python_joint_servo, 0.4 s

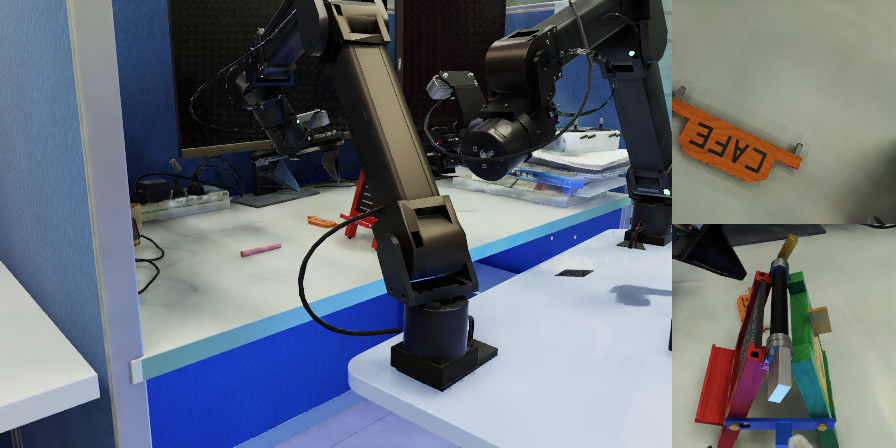R joints 86 128 107 -88 70 110, 184 70 156, 92 -19 -35, -19 -98 1, 26. L joints -16 126 107 -55 33 39, 439 81 91, 6 -60 -80, -87 -42 25, 80. Camera -294 702 267, 71 -65 -26, -68 -74 0
right.servo_j([1.501, 2.239, 1.864, -1.543, 1.214, 1.922])
right.gripper.move(0.026)
left.servo_j([-0.287, 2.194, 1.875, -0.965, 0.571, 0.675])
left.gripper.move(0.080)

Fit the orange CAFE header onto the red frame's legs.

left.servo_j([-0.251, 2.396, 2.009, -0.978, 0.656, 1.251])
left.gripper.move(0.079)
